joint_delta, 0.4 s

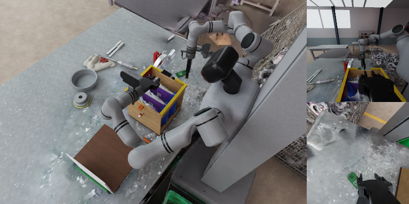R joints 37 71 -120 -87 -101 -87 17, 289 -280 76, -8 8 -99, -29 95 10, 56. L joints -35 -82 92 77 58 83 -110, 328 46 312, -3 -94 -35, -100 4 0, 25. Camera -27 595 1090, 31 -46 -83, -83 -56 0

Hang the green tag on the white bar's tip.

R497488481530486523301501 L500500500500500500500501
